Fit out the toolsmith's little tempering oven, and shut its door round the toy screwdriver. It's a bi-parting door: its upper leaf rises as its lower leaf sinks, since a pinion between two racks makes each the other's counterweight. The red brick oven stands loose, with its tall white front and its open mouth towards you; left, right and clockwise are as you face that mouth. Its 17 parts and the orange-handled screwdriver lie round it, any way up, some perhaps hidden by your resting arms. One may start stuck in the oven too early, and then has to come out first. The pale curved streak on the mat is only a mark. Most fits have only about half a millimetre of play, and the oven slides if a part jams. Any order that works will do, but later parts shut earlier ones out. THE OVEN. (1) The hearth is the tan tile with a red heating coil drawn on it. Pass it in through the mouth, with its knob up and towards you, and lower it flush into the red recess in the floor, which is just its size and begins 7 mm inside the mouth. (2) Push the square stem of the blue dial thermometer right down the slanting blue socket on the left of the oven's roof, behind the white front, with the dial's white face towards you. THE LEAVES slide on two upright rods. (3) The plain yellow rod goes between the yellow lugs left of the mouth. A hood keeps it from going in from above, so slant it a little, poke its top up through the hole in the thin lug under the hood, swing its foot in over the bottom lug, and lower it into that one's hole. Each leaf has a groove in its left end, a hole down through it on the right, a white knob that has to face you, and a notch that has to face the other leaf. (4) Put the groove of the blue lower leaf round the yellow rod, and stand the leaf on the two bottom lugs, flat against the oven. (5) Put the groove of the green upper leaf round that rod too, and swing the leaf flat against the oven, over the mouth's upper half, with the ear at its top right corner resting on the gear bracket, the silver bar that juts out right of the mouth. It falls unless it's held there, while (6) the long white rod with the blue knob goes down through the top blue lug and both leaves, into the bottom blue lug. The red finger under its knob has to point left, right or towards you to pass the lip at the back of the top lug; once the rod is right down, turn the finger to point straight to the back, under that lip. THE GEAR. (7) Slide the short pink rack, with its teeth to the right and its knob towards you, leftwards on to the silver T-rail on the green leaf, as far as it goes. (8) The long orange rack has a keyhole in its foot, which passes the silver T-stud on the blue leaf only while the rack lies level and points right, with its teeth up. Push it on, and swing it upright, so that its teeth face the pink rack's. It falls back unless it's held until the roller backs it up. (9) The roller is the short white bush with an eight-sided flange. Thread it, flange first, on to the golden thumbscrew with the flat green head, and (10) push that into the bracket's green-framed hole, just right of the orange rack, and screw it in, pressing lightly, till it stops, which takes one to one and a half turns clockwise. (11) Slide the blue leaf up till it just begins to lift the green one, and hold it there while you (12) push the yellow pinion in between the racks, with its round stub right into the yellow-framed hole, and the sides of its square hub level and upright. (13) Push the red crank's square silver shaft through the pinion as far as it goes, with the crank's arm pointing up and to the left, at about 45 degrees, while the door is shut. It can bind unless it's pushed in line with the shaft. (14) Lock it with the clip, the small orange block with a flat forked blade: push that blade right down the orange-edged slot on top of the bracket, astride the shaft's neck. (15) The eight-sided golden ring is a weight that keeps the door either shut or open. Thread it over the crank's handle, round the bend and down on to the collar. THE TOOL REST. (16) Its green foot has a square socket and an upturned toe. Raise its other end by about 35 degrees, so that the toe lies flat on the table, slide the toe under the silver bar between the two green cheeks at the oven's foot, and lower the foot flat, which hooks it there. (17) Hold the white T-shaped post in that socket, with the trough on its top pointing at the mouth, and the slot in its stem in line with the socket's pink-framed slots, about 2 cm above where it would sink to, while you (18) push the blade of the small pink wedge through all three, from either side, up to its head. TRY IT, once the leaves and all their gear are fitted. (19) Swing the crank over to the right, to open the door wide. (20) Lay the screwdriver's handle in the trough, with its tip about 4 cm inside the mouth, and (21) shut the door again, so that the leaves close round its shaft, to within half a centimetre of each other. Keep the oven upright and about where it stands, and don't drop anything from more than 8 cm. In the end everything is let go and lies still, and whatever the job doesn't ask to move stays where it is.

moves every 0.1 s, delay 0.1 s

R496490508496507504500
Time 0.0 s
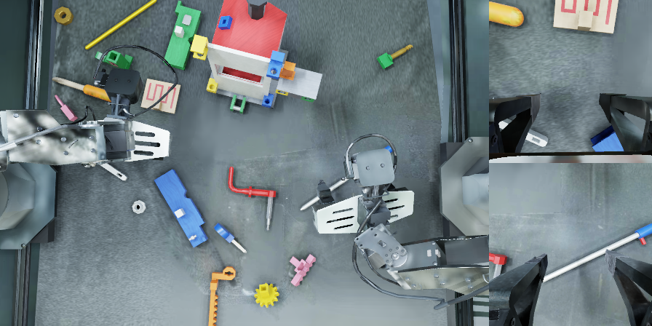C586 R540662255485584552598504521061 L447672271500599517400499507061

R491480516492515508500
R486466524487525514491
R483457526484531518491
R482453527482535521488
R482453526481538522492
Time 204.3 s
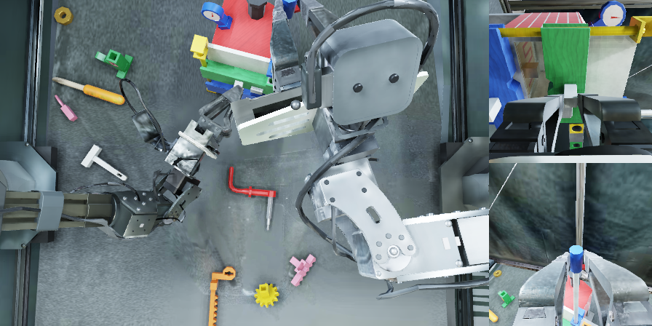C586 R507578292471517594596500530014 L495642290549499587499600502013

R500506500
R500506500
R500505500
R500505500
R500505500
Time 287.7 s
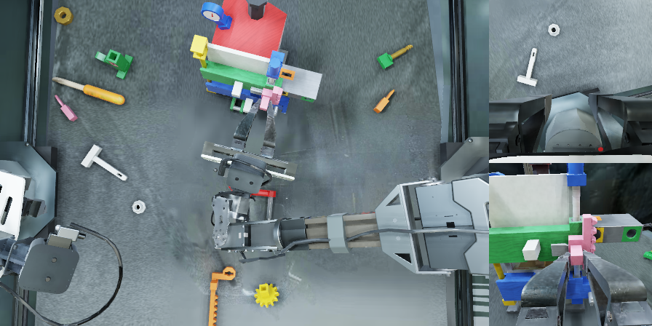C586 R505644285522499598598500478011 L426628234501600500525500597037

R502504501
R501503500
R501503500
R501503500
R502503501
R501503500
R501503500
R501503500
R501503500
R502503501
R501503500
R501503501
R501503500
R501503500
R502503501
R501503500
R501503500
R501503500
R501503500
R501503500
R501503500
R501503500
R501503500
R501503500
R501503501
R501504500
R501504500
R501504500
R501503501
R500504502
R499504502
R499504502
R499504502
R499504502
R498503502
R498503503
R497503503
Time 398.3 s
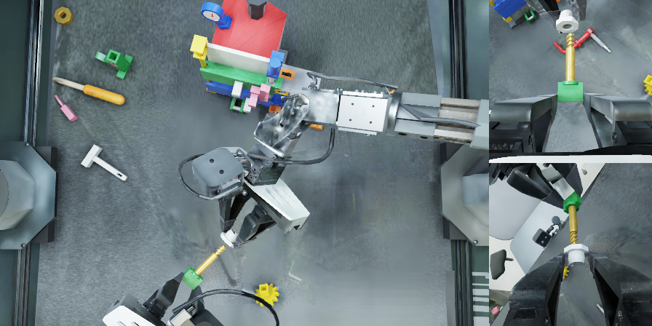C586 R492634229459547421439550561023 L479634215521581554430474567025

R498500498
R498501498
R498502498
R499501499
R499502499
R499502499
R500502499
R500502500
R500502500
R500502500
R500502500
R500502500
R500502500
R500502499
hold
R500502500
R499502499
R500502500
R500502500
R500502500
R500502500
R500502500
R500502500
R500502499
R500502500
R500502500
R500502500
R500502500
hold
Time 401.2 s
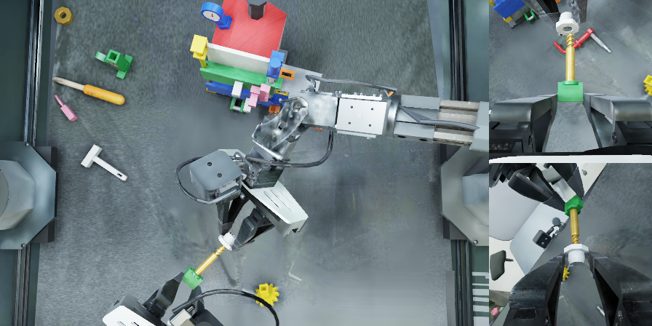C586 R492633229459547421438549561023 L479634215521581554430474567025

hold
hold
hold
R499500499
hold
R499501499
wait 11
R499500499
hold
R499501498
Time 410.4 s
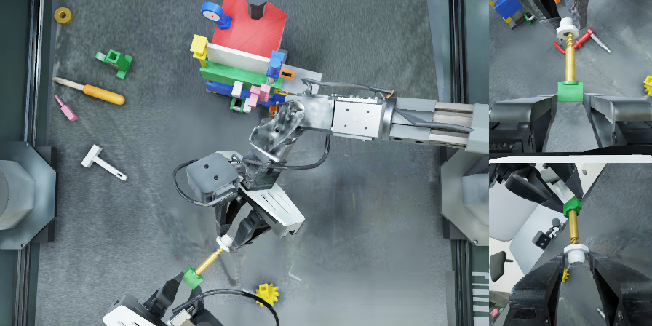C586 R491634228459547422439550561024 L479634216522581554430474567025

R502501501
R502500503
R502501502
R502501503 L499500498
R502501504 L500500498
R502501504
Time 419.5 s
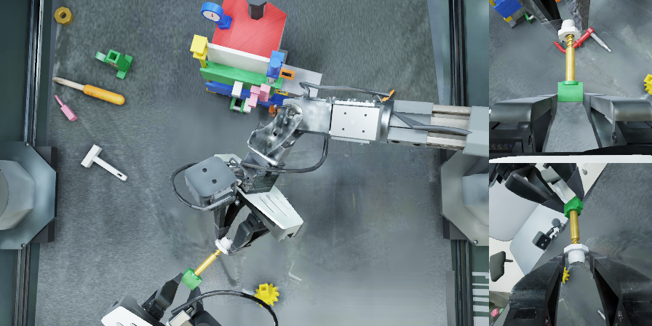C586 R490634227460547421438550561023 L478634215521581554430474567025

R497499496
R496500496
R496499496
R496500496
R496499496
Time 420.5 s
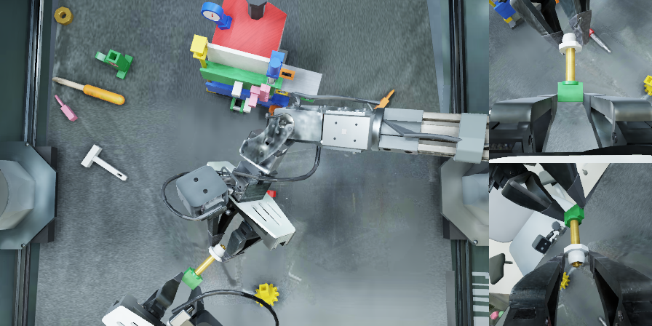C586 R488635224460547421438550561023 L479634215522581554430474567025

R496498496
R496499496
R496499496
R496499496
R496498496
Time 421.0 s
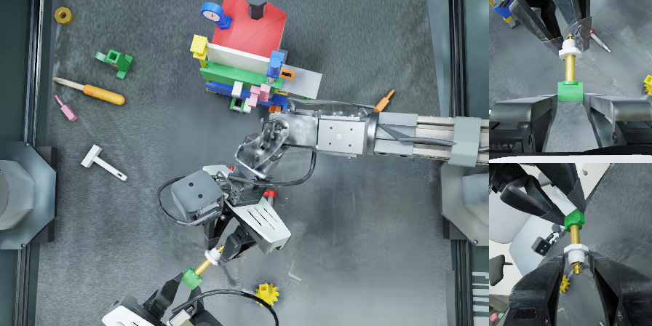C586 R486635223460547421438550561023 L478634215521581554430474567025

R496498496
R496499496
R497499497
R498499498
R498498499
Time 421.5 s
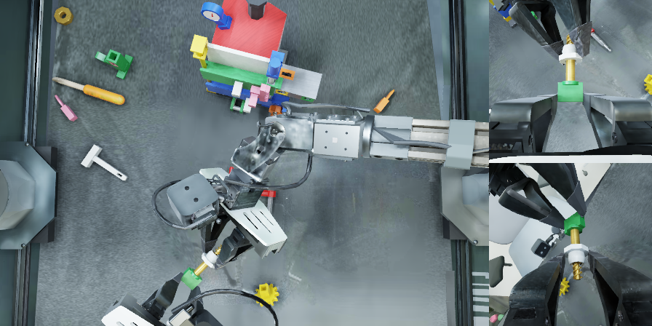C586 R485635222460547421439550561023 L478634215521582554430474567025

R498498498
R499498498
R499498497
R500500500
R500500500
hold
hold
R500499500500500500516
R500499500500500500516
R500499500500500500514
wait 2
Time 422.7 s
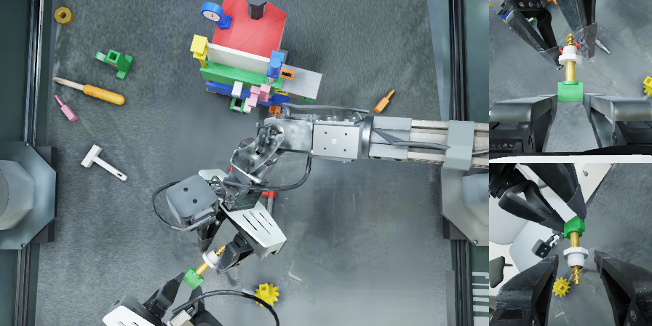C586 R485635221460547421438550561038 L479634216522581554430474567025

hold
hold
R505496509
R509491516
R512487524
R514484530
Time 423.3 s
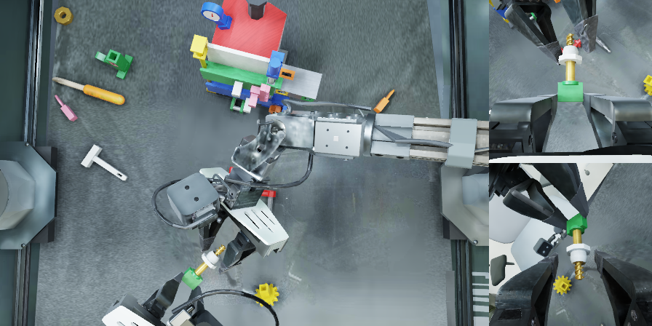C586 R486633223461547421438550560038 L479634215522581554430474567025

R515480516502500502500
R516478501503498503500
R518473480505496505500
R519471466506494506500
R525471454511497507500
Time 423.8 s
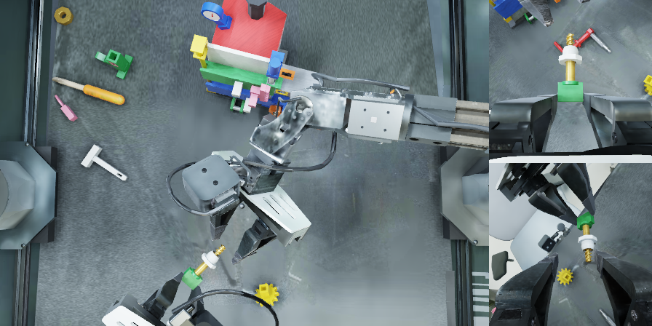C586 R492624225460547422435545561038 L479634215521581554430474567025

R530471449515500508500
R523496481520513506495
R513524514524525503495
R501543549523532501494
R497547562521531502500
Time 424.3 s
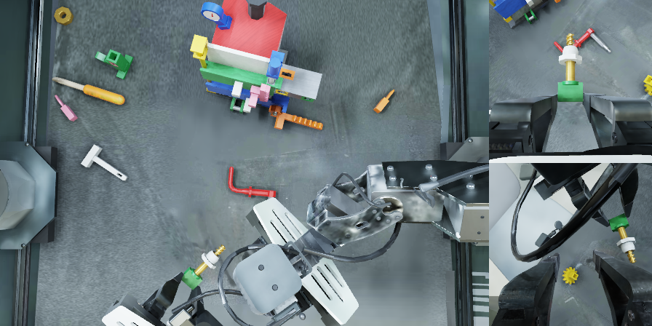C586 R500620216445561443444523580034 L478634215521581554430474567025

R498545568519528504500
R501542569518526506500
R507536573517526510500
R511531577518526514500
R520523569516521520494
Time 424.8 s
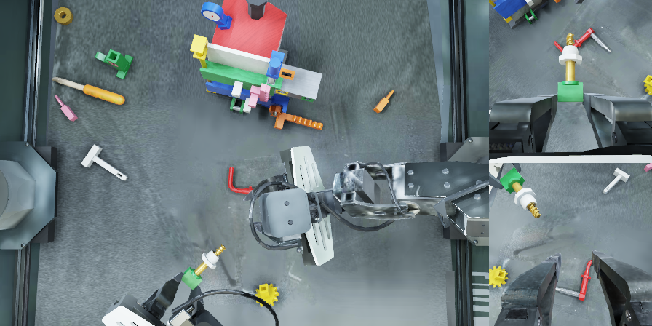C586 R499637243423563488482497598032 L478634215521581554430474567025

R520515545510512518494
R528512537510507523500
R523509524509503518500
R530524526502504512500
R538541527495504506500
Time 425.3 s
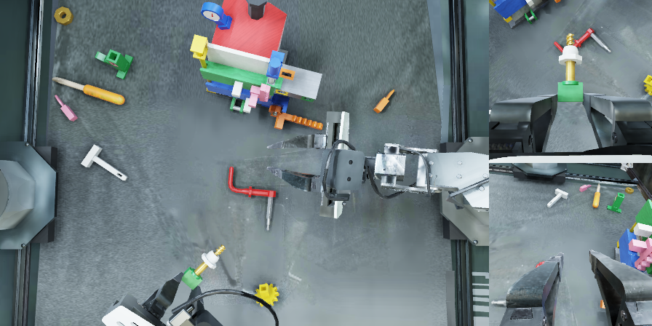C586 R507641262408537509503484599027 L478634215521581554430474567025

R543554535492507500500
R543558538491510495500
R538554532491510491500
R535549527491510491500
R524541520493507492500
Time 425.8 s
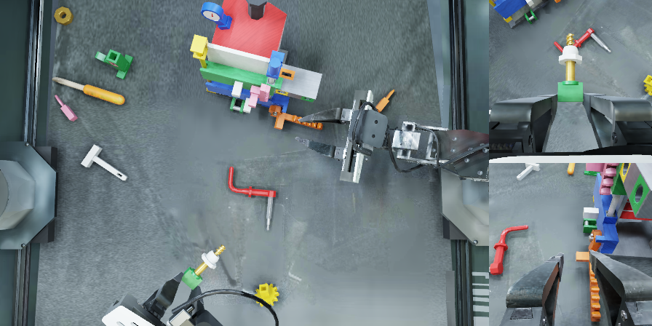C586 R521661277410540517517495598027 L478634215521581554430474567025

R515535515494505494500
R509522507497503496500
R505512502
R504506499
R503504498
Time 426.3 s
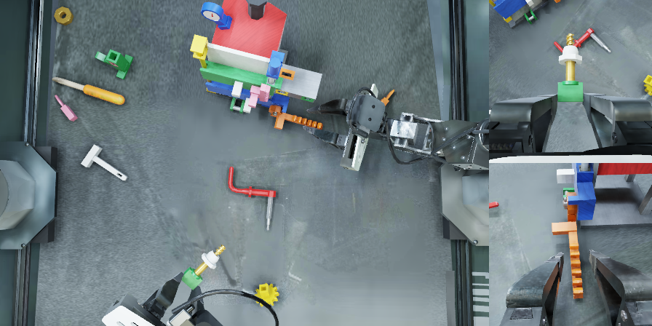C586 R525670283414546522524499597027 L479634215521581554430474567025

R503504498
R503504497
R503504497
R503504497
R503504498
R503504498
R503504497
R503504498
R503505497
R503504498
R503503498
R503502498
R503502498
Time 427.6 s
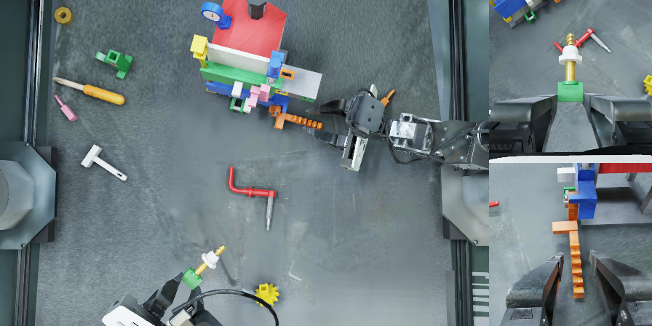C586 R525671283414546521524499597027 L479634215521581554430474567025

R503502499
R503502499
R503503499
R503502498
R503502498
R503502499
R503502499
R503503499
R501504499
R500504500
R498504500
R497504500
R497504500
R496503500
R496504499
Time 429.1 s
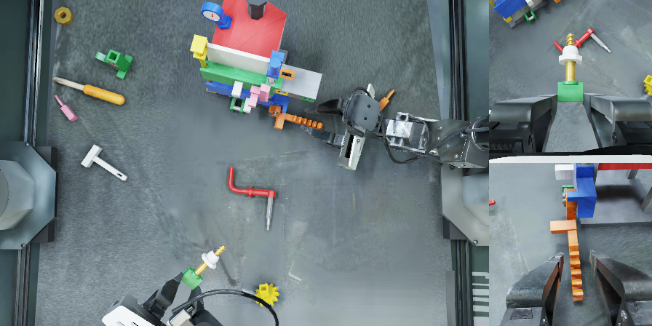C586 R524672284414547522524499597027 L479634215521581554430474567025

R496504499
R496503498
R496504499
R495503499
R496503499
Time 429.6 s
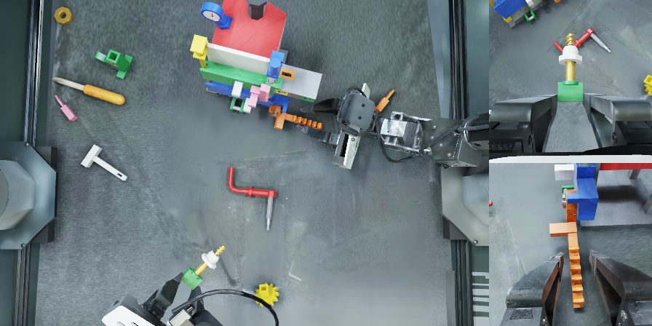C586 R522673284414547522524499597027 L479634215521581554430474567025

R496503499
R496504498
R495503499
R496503499
R496504499
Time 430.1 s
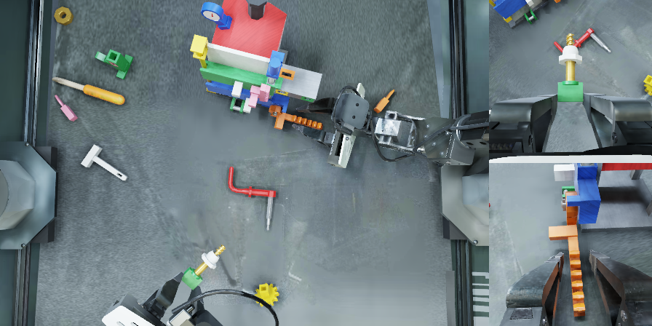C586 R520674285414547522524499597027 L479634215521581554430474567025

R496504499
R495503499
R497503499
R498502498
R500502497
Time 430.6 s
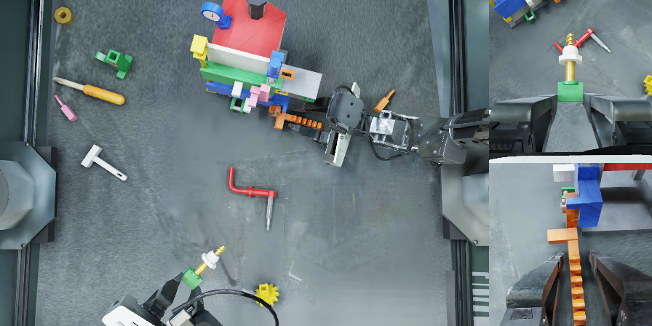C586 R519675285414547522524499597027 L479634215521581554430474567025

R500501498
hold
R500501497
R500500498
R500500498
hold
R500501498
hold
R500501498
R500501498
R500501498
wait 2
R500500499500499500495
R500499499500499500495
R500499499500499500495
R500500499500500500495
R500500500500500500495
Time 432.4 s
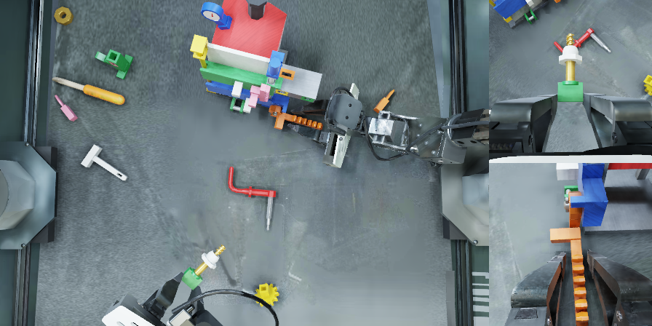C586 R519676284414547521523499597021 L479634215521581554430474567025

R501500500500500500495
R500499500500500500495
R500500500500500500495
R500500499500499500495
R501500500500500500495
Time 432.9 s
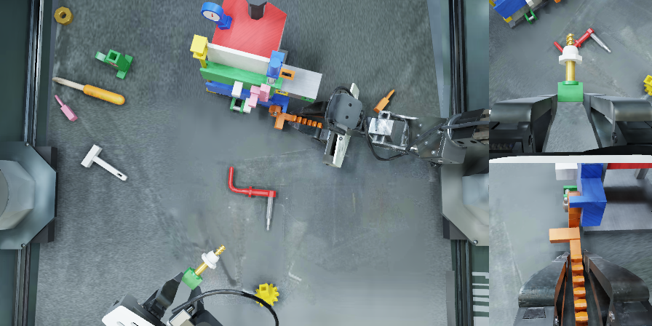C586 R519676285414547521523499597013 L479634215521581554430474567025

R500500500500500500495
R500499500500500500495
R501500500500500500495
R500500500500500500495
R501500500500500500508
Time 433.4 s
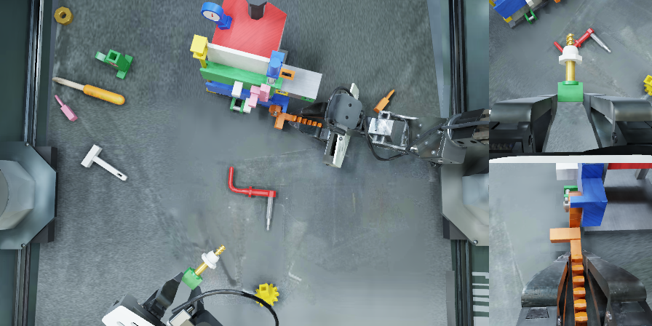C586 R519676285414547521523499597011 L479634215521581554430474567025

hold
hold
hold
R505496499
R508491498499500499500
R510487497
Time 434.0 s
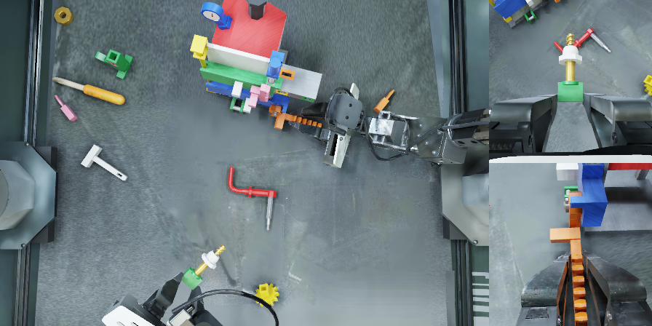C586 R519675284414547520523499597011 L479634215521581554430474567025

R511485498499500498500
R509484499
R509484499499501498500
R507485500500501502500
R505484500501501506500
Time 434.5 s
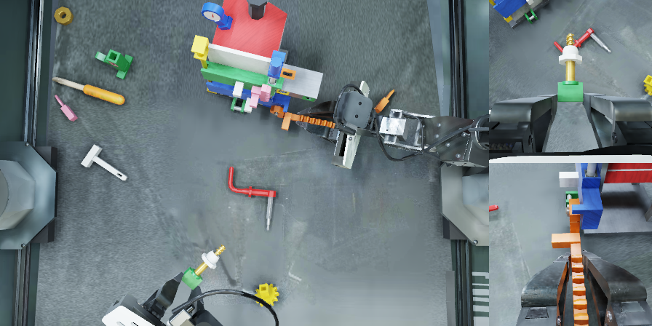C586 R522669283415549520522499598011 L479634215521581554430474567025

R503485500502501509500
R502485500502500510500
R501486501502500511500
R501488502502500510500
R500489502503501509500
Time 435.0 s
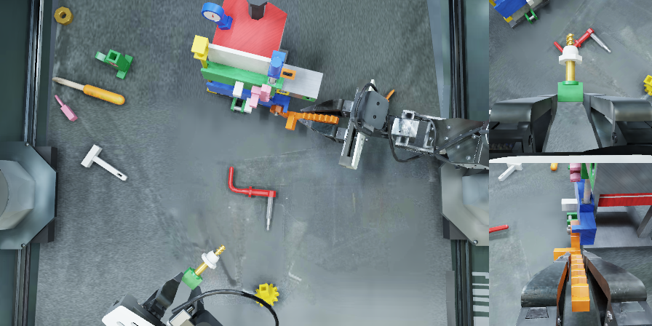C586 R522662283409536521522500597011 L479634215521581554430474567025

R498489501503500509500
R498491501502500509500
R498492501502500510500
R497492502502501510500
R496491502503501510500
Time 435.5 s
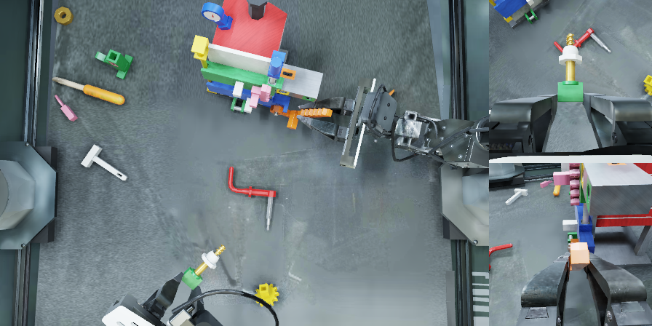C586 R520658284405522522522499597011 L479634215521581554430474567025

R494491502503500510500
R492489502503500511500
R493492503502500508500
R493495502502500506500
R494497502501500504500
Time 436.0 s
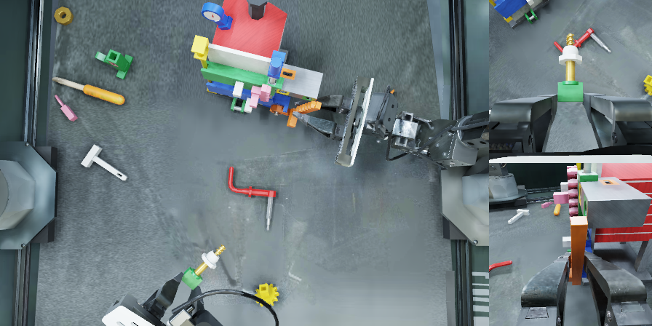C586 R518654285403508523523499597011 L479634215521581554430474567025

R494497502501500504500
R495497501501500503500
R496498501
R495500501
R495501501
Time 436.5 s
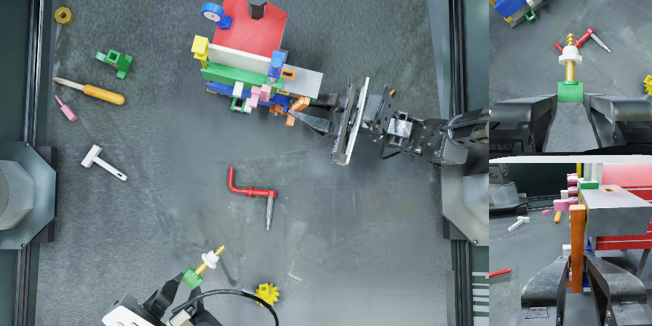C586 R515653285403504523523499597011 L478634215521581554430474567025

R494501502
R494501501
R495502501
R497503501
R499504501
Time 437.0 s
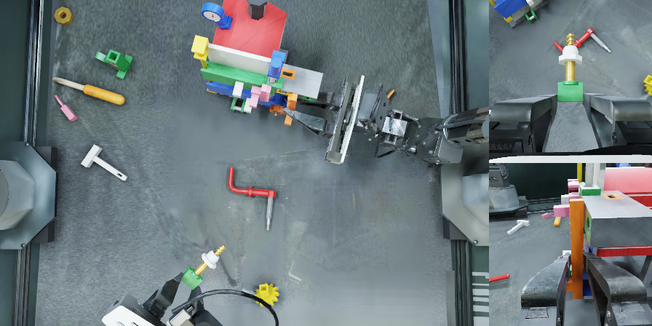C586 R513652286403502523523499597011 L478634215521581554430474567025

R499503501
R498503500
R499502501
R499503501
R499503501
R499503501
R499503501
R499503500 L511502511499497498490
R499503500 L521503522498495497490
R499503501 L537505538496488495490
R499503501 L548506549494482493490
R499503501 L555508553492477491490
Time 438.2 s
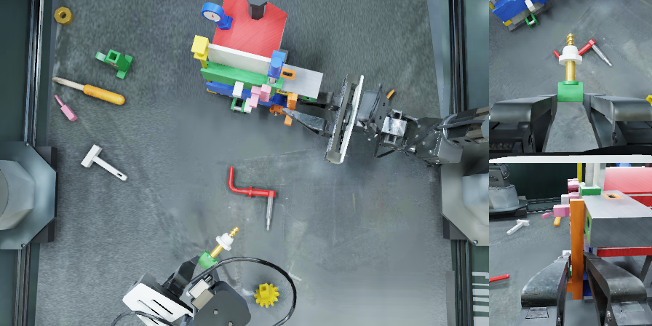C586 R513653286403502523523499597011 L486635224520582554424479561025

R499503501 L558509552491476489490
R499503501 L558509550491476489490
R499502500 L558507551491477489490
R499503500 L544504548493483491490
R499503501 L532500544495488493490
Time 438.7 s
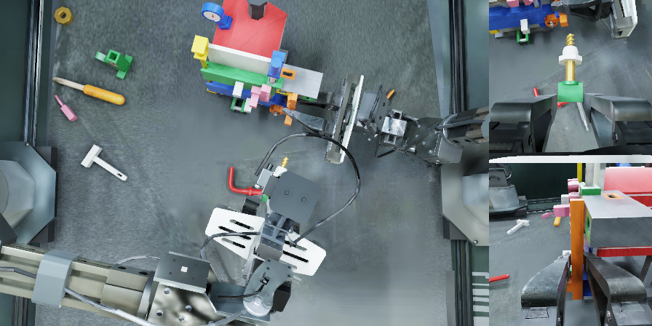C586 R513653286403502523523499597011 L509640248514586550406496533025

R499502501 L520497535497493495490
R499503500 L514496526498497497490
R499503501 L508496514
R499503500 L505496505
R499503500 L503496500
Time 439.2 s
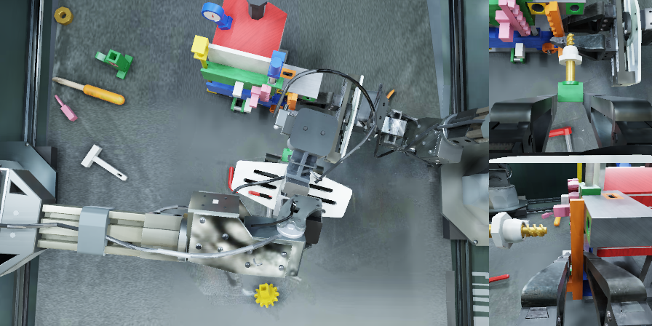C586 R513653286403502523523499597011 L515641262512587548403501523025

R499503500 L503496498
R499503500 L503495498
R499503500 L502496499
R499503501 L502497499
R499503500 L501497499
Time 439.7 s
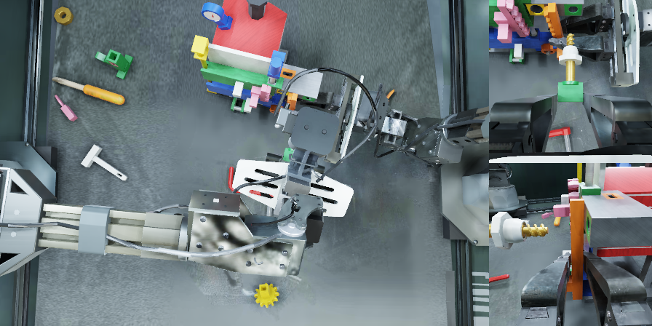C586 R513653286403502523523499597011 L516641261513587548403501524025

R499504500 L501497499
R499503500 L501497499
R499503501 L501497499
R499503500 L501497499
R499503500 L501498499
R500503501 L501497499
R499503500 L501497500
R500504501 L501497499
R499503500 L501497500
R499503500 L500497500
R499503501
R499503500 L500498500
R499503500
R499503500 L500498500
R499503500 L500498500
R499503500 L500498500
R499503500
R499503500 L501497501
R499503500 L501498503
R499503500 L501497504
R499503500 L501499505
R499503500 L502499505
R499503500 L502498506
R499503501 L501499507
